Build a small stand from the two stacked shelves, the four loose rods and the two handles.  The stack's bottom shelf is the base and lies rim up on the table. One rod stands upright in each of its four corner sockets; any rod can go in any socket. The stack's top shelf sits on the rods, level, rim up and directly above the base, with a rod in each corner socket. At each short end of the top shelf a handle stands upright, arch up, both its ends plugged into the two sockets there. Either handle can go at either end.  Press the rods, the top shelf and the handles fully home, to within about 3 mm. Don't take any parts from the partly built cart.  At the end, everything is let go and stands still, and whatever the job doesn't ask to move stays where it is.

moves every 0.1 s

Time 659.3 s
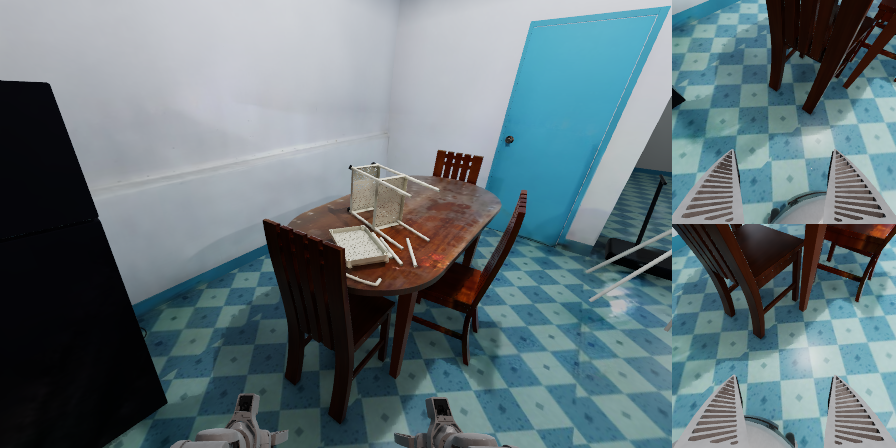C527 R563717352497586551600504501119e556612234 L456716353503586551600496501119e443613233 E500527

R494491505502499500460 L496489504502500500460 B500500502 E500501
R488483509503497501460 L493479509504500500460
R476466519507494502460 L485459516508500500460
R467452525510491502461 L480443521511500500460
R461443530512490502469 L477433524512500501468
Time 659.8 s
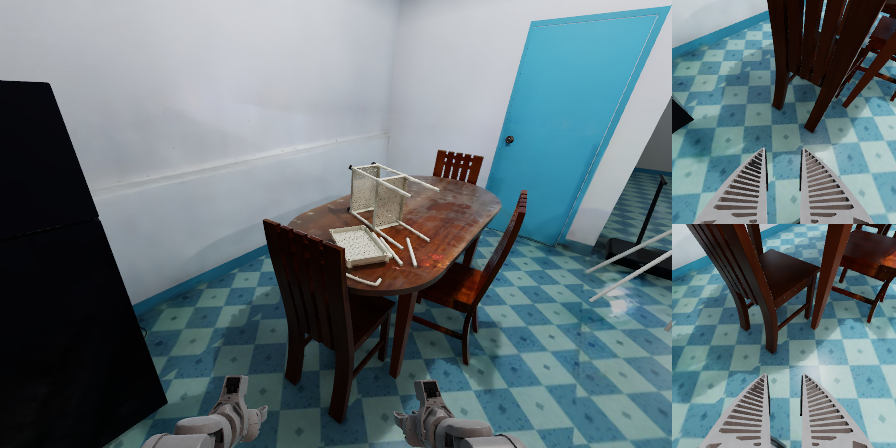C527 R552701361489579560599506510038e557612232 L449697362502579562600497501038e440612229 E500527

R460441531512490502493 L477431525512500501492
R459439533513490502500 L477430526513500501500
R459438534513491501500 L477430527513500501500
R459436536514491501500 L478430527513500500500
R459435537515491501500 L478429527514500500500
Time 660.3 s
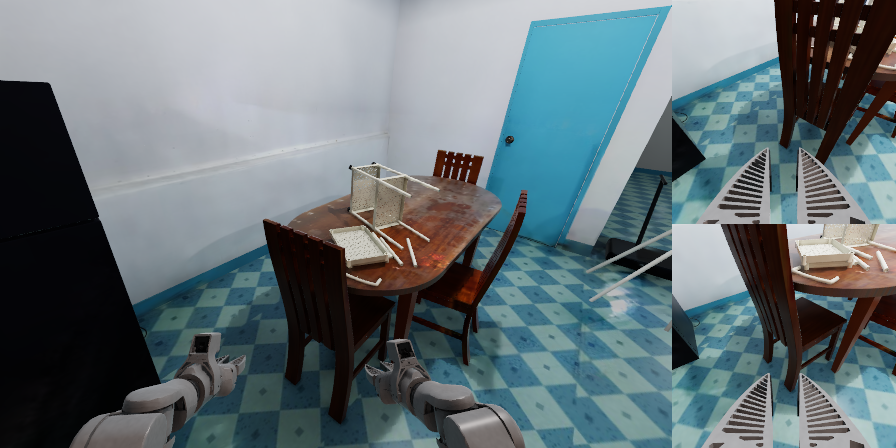C527 R530672377475564573596505528035e558612233 L436662375500563578600498501034e435610227 E500527

R461437536515492501500 L478427529514500501500
R462439534514492501500 L478426530514500501500
R473454526510494501500 L478425531514501501500
R483468519507496500500 L479426530514501501500
R491484510504498500500 L479427530514500501500
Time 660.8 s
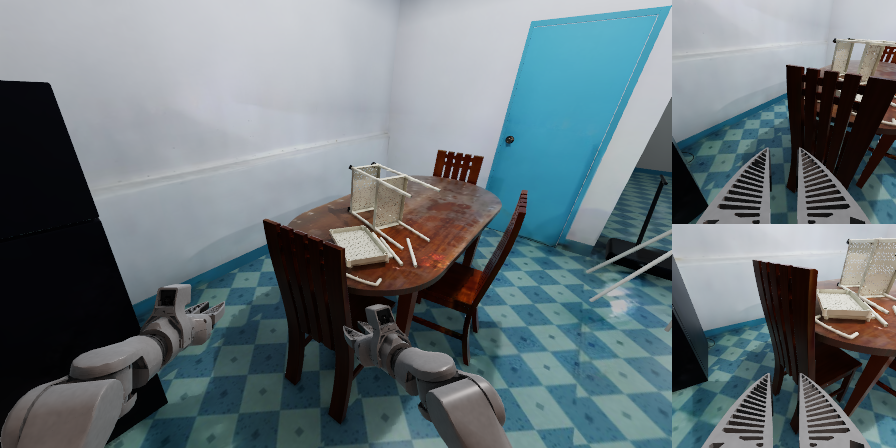C527 R516651389467551579592501538035e558613239 L424628389499544590600500501034e430609232 E500527

R496492504 L480427530514500501500
R499498501 L486444523511500500500
L491460516508500500500
L497479508504501500500
L500491503
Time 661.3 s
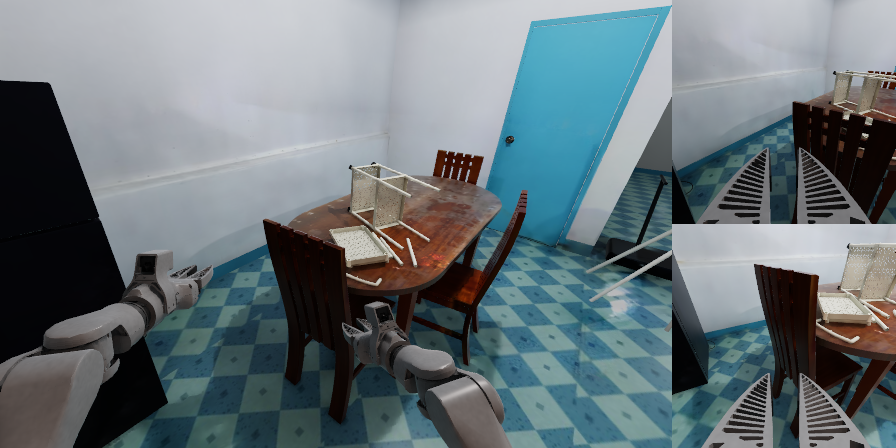C527 R515650389466550580592501538035e558613240 L418608396498531595600501502034e427609238 E500527

L501497501
L501498501
L501499501
hold
L502499501
L502499501
L501499501
L501499501
L502498501
L502498501
L502498500
L502498500
L502499500
L502499501
L502499501
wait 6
B504497500
B509495500
B513492500
B516490500
B518488500
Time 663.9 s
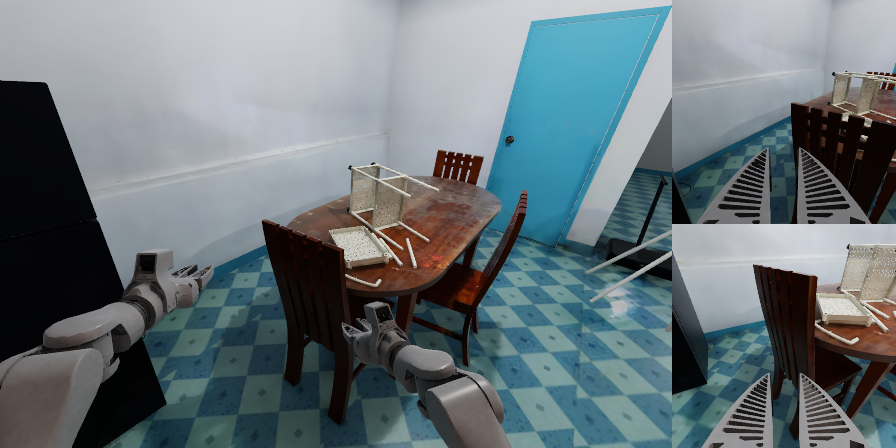C527 R516650390466550580592500539035e559613240 L419607397499531595600500501034e427609239 E500527

B519488500
B519487500
B520487500
B520487500
B520487500
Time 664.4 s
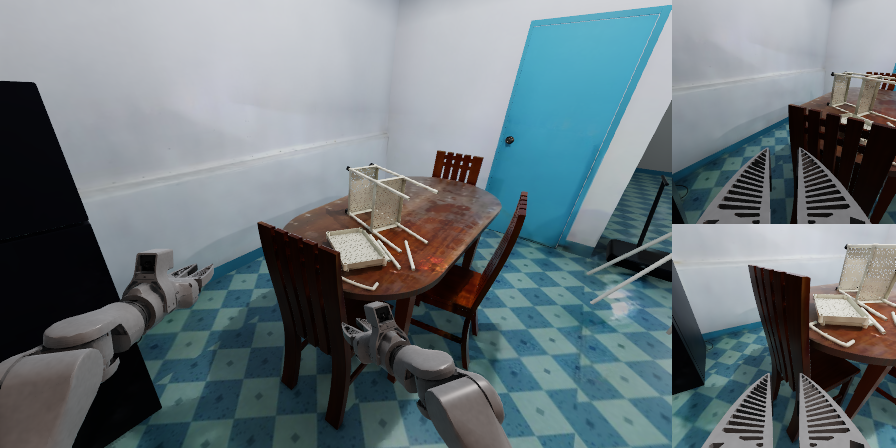C526 R513647387467550580593500538035e555610238 L417605396500531595600500500034e424606237 E500527

B520487500
B519487500
B519488500
B519488500
B519488500
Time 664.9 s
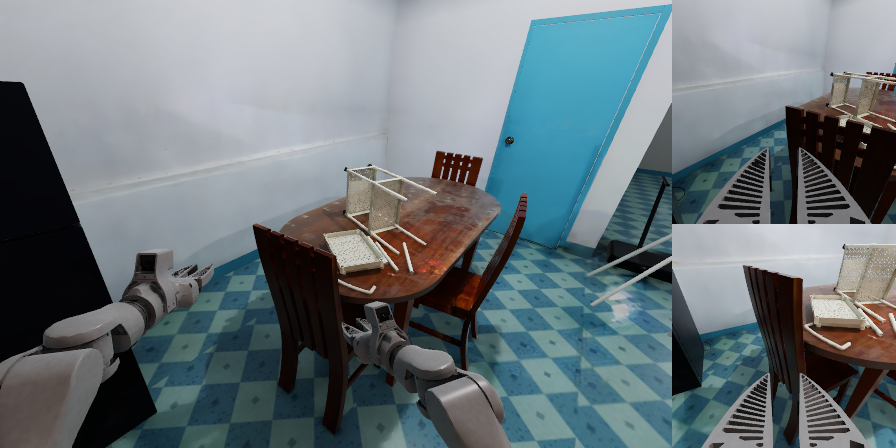C527 R512644389467550580592500538035e554607240 L415602398499531595600500500034e422603239 E500527

B519487500
B519487500
B520487500
B520487500
B520487500
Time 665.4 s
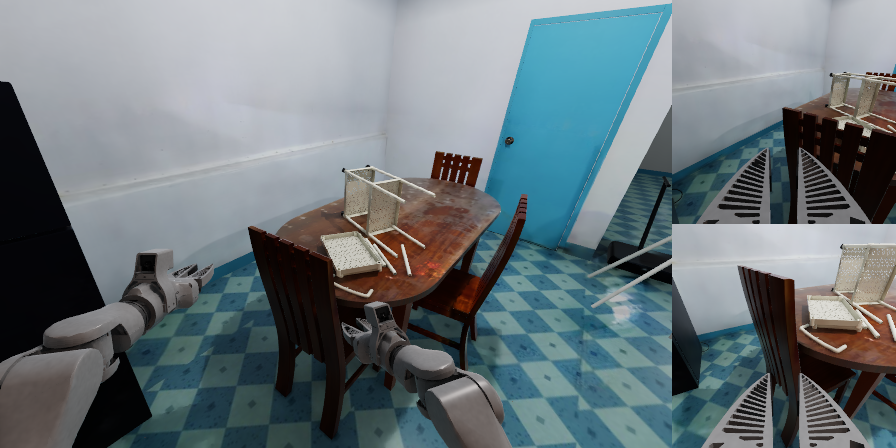C527 R511649390467550580592500538035e554612240 L414607398499531595600500501034e422608239 E500527

B520487500
B519487500
B519487500
B519488500
B519488500
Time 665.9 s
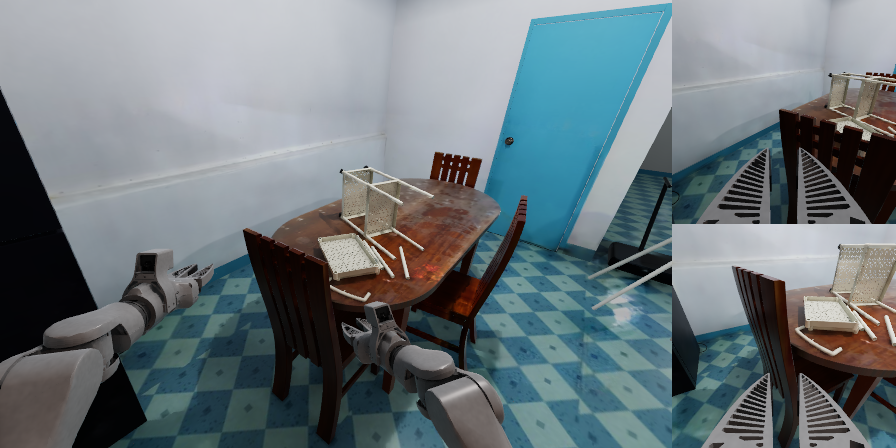C527 R511648388466550580592500539035e555612238 L414606394498531595600500502034e424608236 E500527

B519488500
B519487500
B519487500
B520487500
B520487500
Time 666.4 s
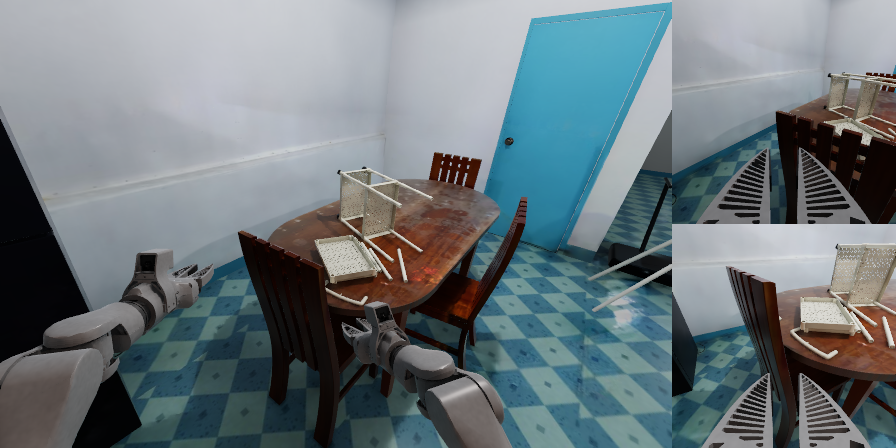C527 R515647388466550580592500539035e558611238 L418605395499531595600500501034e427607237 E500527

B520487500
B520487500
B519487500
B519487500
B519488500
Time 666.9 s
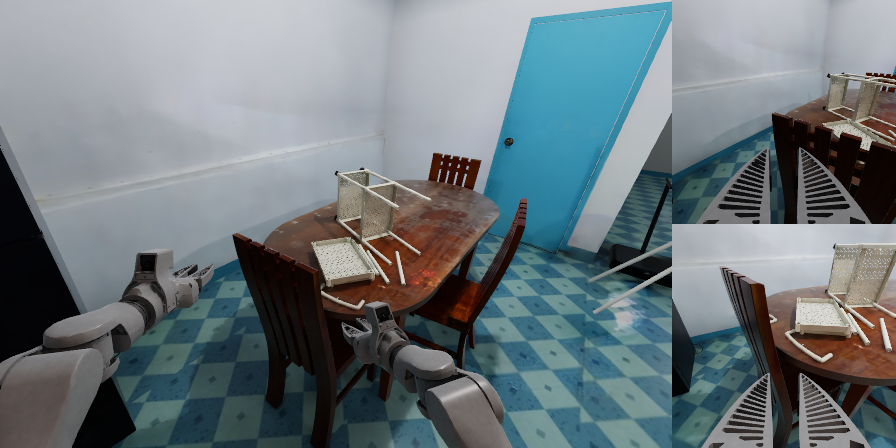C527 R508649389466550580592500539035e552613240 L411607396499531595600500501034e420609238 E500527

B519488500
B519488500
B519487500
B520487500
B520487500
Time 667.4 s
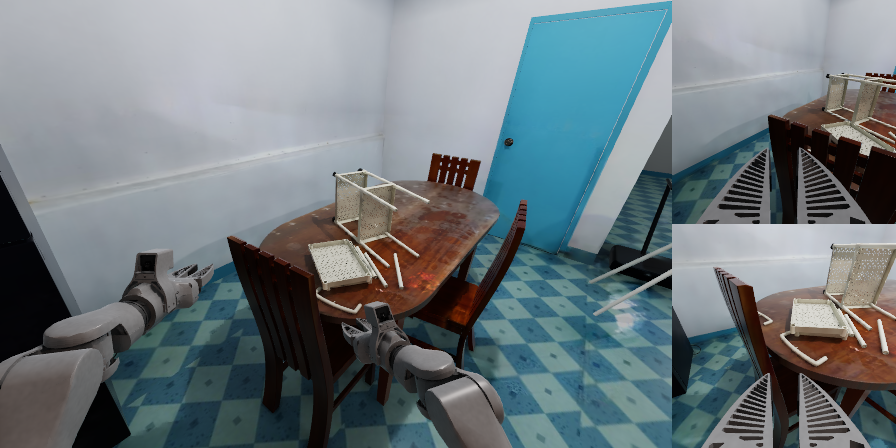C527 R510651387467550580593500538035e552614238 L413609395500531595600500500034e421610237 E500527

B520487500
B520487500
B519487500
B519487500
B519488500
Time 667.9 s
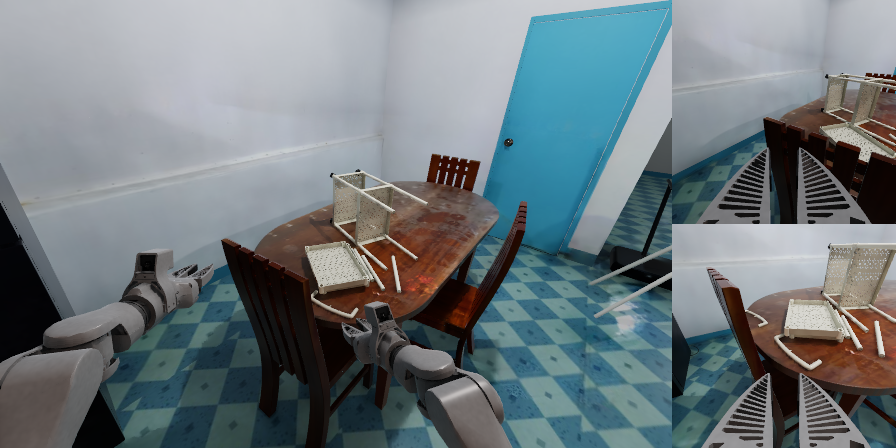C526 R511647391467550580593500537035e552611241 L414605400500531595600500500034e421607241 E500527

B519488500
B519488500
B519487500
B520487500
B520487500
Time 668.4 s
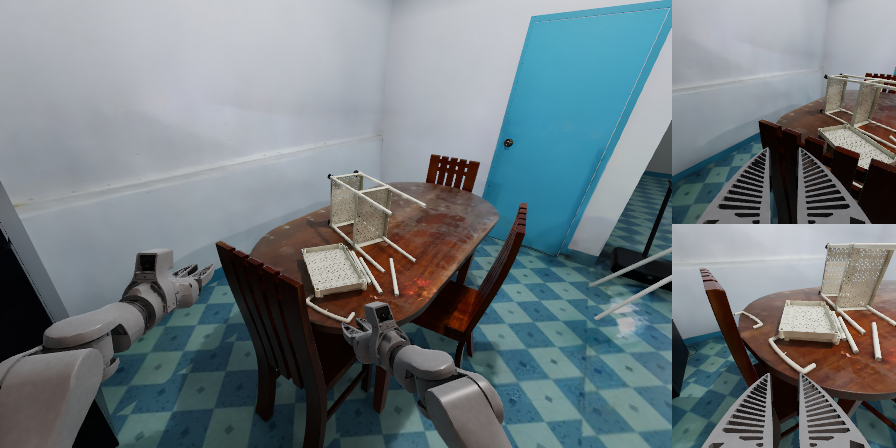C526 R512646390467550580593500538035e553610240 L415604398500531595600500500034e421606240 E500527

B520487500
B520487500
B519487500
B519487500
B519487500
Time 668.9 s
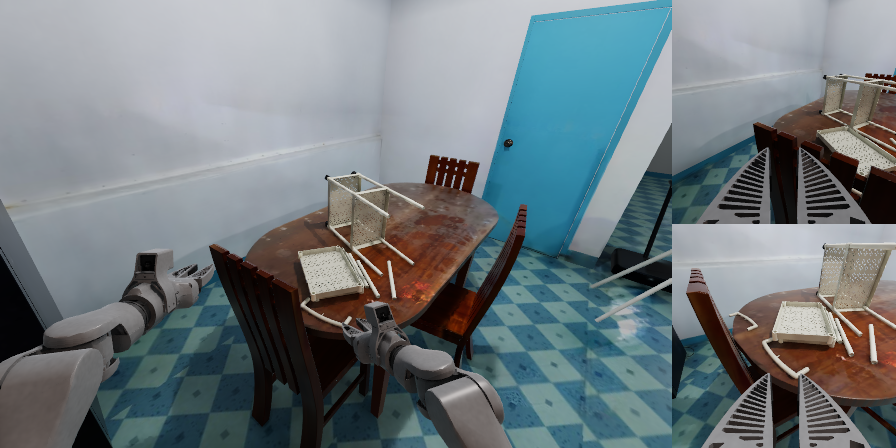C526 R516645388466550580592500539035e560608239 L419603395499531595600500501034e428604237 E500527

B519488500
B519488500
B519488500
B519487500
B520487500
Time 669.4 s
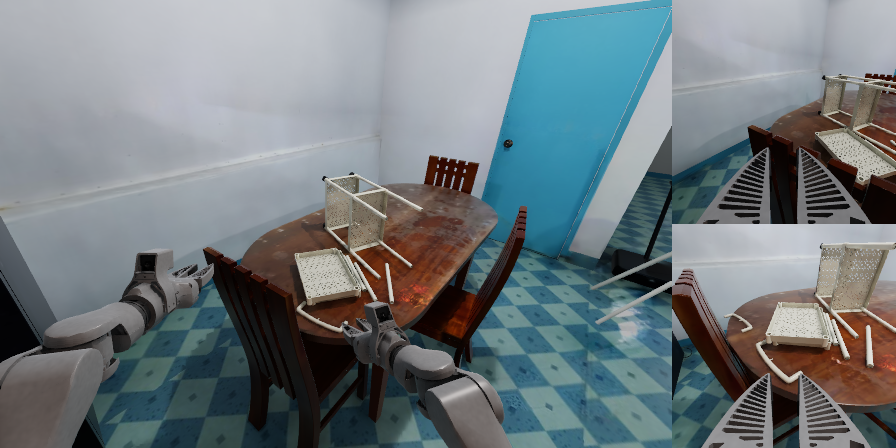C527 R513646390466550580592500539035e556610241 L416604397499531595600500501034e425605239 E500527

B520487500
B520487500
B520487500
B519487500
B519487500
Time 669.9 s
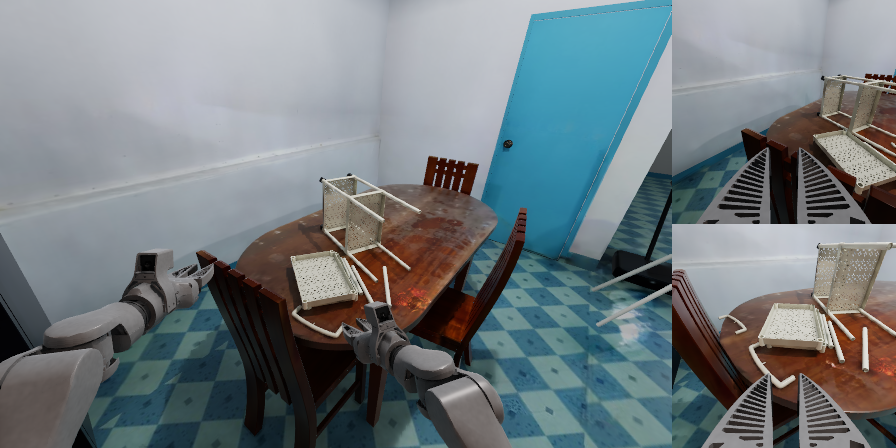C527 R510650386467550580592500538035e552614236 L413608394499531595600500500034e421610235 E500527

B519488500
B519488500
B519488500
B519487500
B520487500
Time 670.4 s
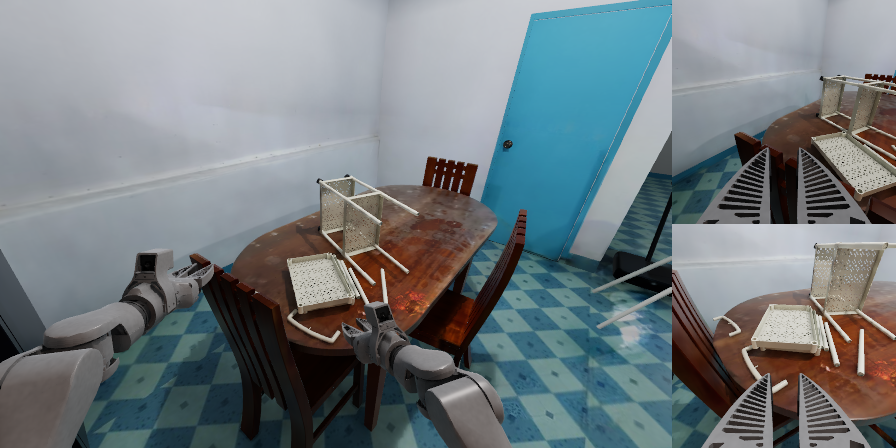C527 R511648388467550580592500538035e553611238 L414605396499531595600500500034e422607237 E500527

B520487500
B520487500
B520487500
B519487500
B519487500
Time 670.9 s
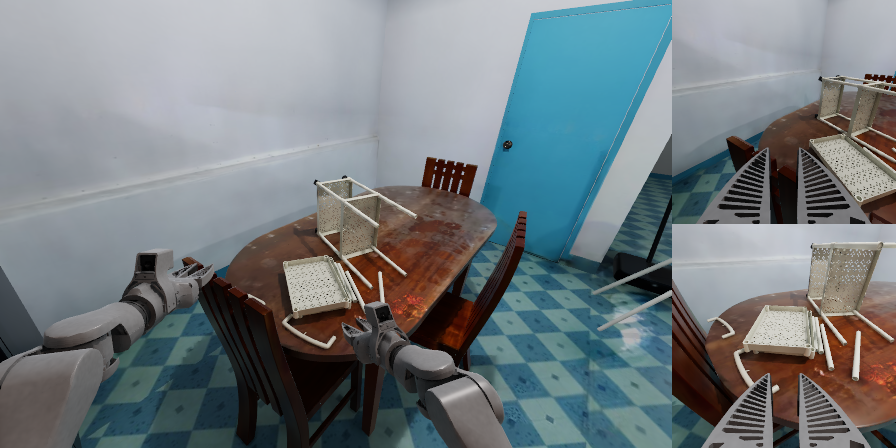C527 R513649391467550580593500537035e554613241 L416607400500531595600500500034e423609241 E500527

B519487500
B519488500
B519488500
B520488500
B520487500
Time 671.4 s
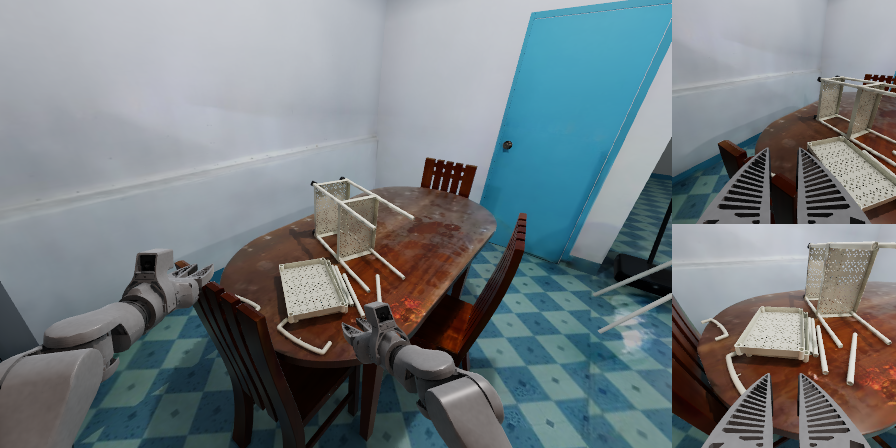C527 R513649388467550580592500538035e555613239 L416607396499531595600500501034e424608238 E500527

B520487500
B520487500
B519487500
B519487500
B519487500
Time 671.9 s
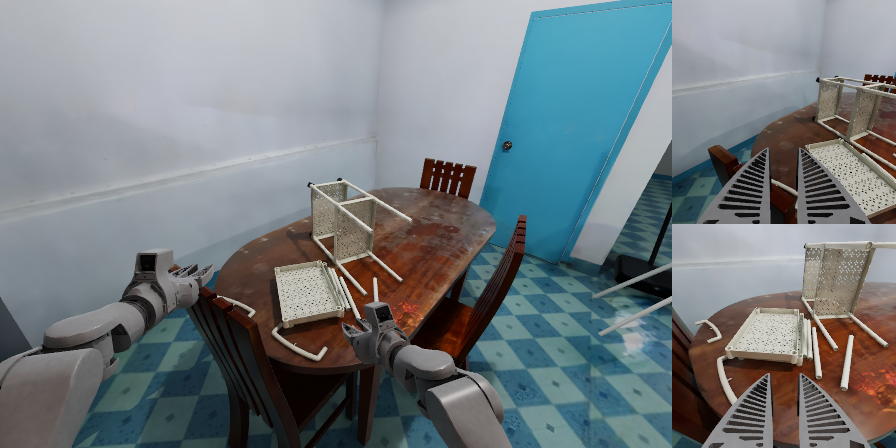C527 R509645385468550581593500537035e550609235 L413603394501531595600500499034e418605236 E500527

B519487500
B519487500
B519488500
B519488500
B520488500
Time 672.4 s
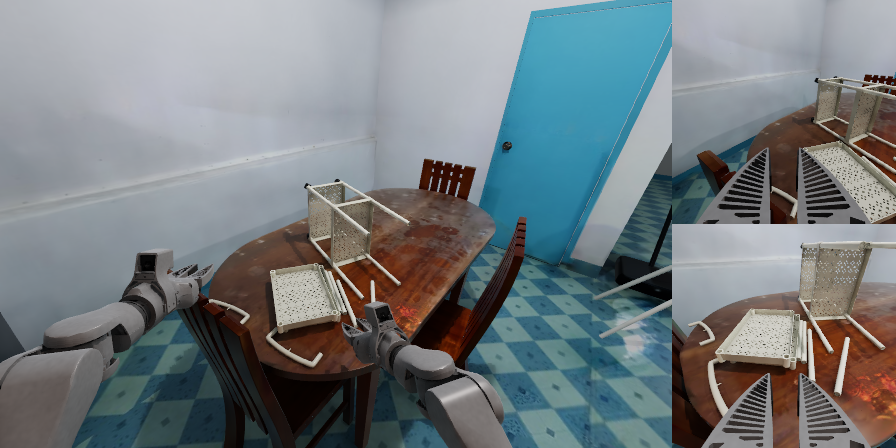C527 R512650389467550580593500537035e553613239 L415607397500531595600500500034e422609239 E500527

B520487500
B520487500
B520487500
B519487500
B519487500
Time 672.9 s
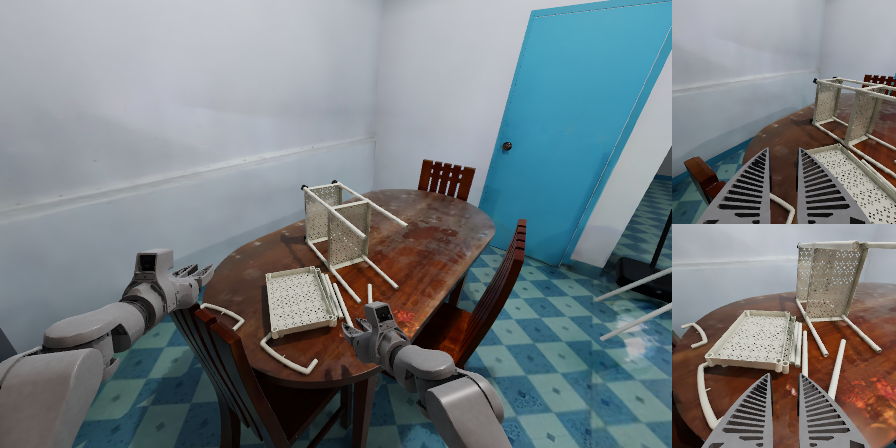C526 R512647387467550580592500538035e555611237 L416605395499531595600500501034e423607236 E500527

B519487500
B519487500
B519487500
B520488500
B520488500
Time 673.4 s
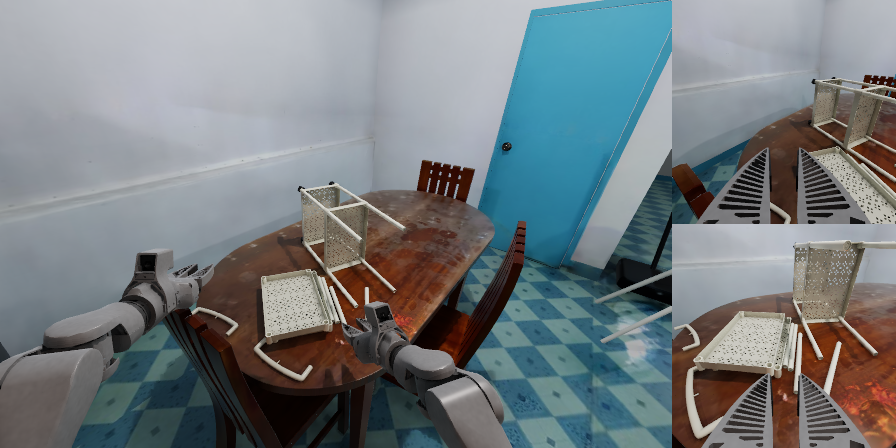C527 R511646388467550580593500538035e552609238 L414604397500531595600500500034e421605238 E500527

B520488500
B519487500
B519487500
B519487500
B519487500
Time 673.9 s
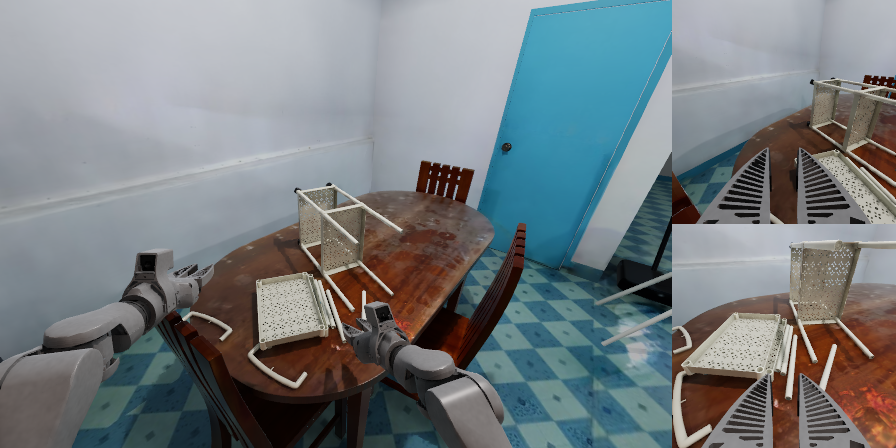C527 R514648385467550580593500538035e555612236 L417606394500531595600500500034e424608235 E500527

B519487500
B520487500
B520487500
B520488500
B520488500
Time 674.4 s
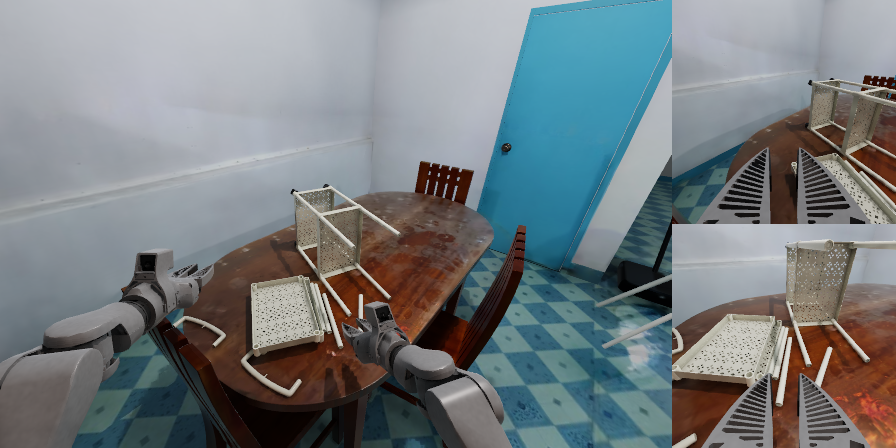C527 R516652390467550580593500538035e558615240 L419609399500531595600500500034e427611240 E500527

B519488500
B519487500
B519487500
B519487500
B519487500
